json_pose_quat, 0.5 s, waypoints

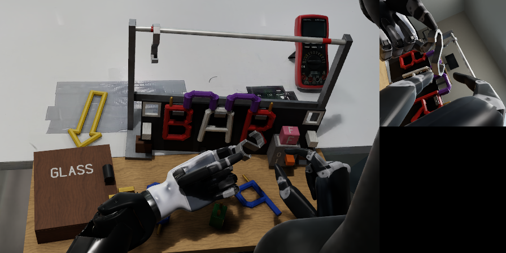R 337 -66 186, 72 68 12, 17 -35 92, 26, tips -5 88 168, -6 138 177, -16 96 119, -34 97 119, -51 98 109. L 339 0 202, -27 -65 71, 72 -63 -30, 3, tips -13 102 167, -14 136 174, 1 103 122, 22 107 121, 38 110 118. Camera -115 202 719, 70 -17 -70, -14 -98 10
{"right": {"position": [0.337, -0.066, 0.186], "rotation": [0.161, 0.375, 0.546, 0.732], "gripper": 0.026, "thumb": [-0.005, 0.088, 0.168], "index": [-0.006, 0.138, 0.177], "middle": [-0.016, 0.096, 0.119], "ring": [-0.034, 0.097, 0.119], "little": [-0.051, 0.098, 0.109]}, "left": {"position": [0.339, 0.000, 0.202], "rotation": [0.332, 0.263, 0.274, -0.863], "gripper": 0.003, "thumb": [-0.013, 0.102, 0.167], "index": [-0.014, 0.136, 0.174], "middle": [0.001, 0.103, 0.122], "ring": [0.022, 0.107, 0.121], "little": [0.038, 0.110, 0.118]}}

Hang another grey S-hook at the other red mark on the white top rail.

{"right": {"position": [0.337, -0.068, 0.189], "rotation": [0.161, 0.374, 0.545, 0.733], "gripper": 0.030, "thumb": [-0.005, 0.089, 0.168]}, "left": {"position": [0.328, -0.007, 0.216], "rotation": [0.349, 0.063, 0.223, -0.908], "gripper": 0.000}}
